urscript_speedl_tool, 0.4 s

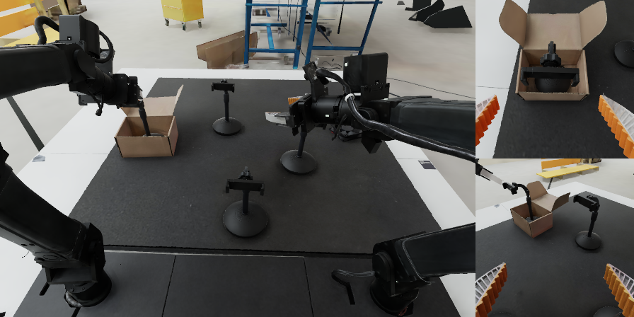R 103 297 526, -72 32 62, 66 1 75, 89. L -305 310 607, -4 65 76, 100 1 5, 89. Camera 561, 0 65 76, 100 0 0

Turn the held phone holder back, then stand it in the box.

halt
